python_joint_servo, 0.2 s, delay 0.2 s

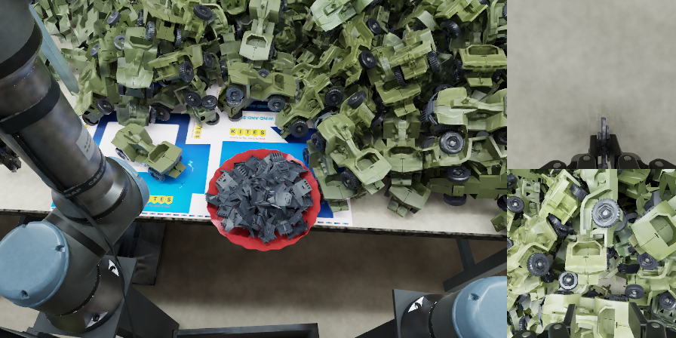R joints -72 -54 -113 -77 81 15, 377 -408 404, 46 -1 -89, 1 -100 1, 52. L joints -24 -88 -138 -45 91 42, 262 620 37, -1 -1 -100, 40 -92 1, 14. Camera -118 -10 731, 53 7 -85, 12 -99 -1
right.servo_j([-1.250, -0.945, -1.969, -1.345, 1.421, 0.269])
right.gripper.move(0.052)
left.servo_j([-0.415, -1.538, -2.411, -0.779, 1.580, 0.742])
left.gripper.move(0.014)

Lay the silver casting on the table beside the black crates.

left.servo_j([-0.395, -1.611, -2.423, -0.695, 1.580, 0.735])
left.gripper.move(0.000)
